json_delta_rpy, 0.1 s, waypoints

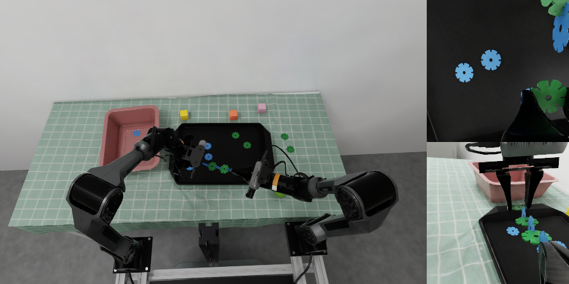R 210 -74 148, 45 84 -30, 89 -42 15, 1. L 286 79 105, 9 -32 -94, -90 38 -21, 31. Camera -111 20 932, 49 -3 -87, -8 -100 -1

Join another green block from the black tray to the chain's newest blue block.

{"right": {"position": {"x": 0.2, "y": 0.0, "z": 0.6}, "rotation": {"roll": 0.2, "pitch": 0.5, "yaw": 0.0}, "grip": 0.00}, "left": {"position": {"x": -1.7, "y": -1.7, "z": 1.9}, "rotation": {"roll": 0.4, "pitch": 0.5, "yaw": -0.8}, "grip": 0.25}}
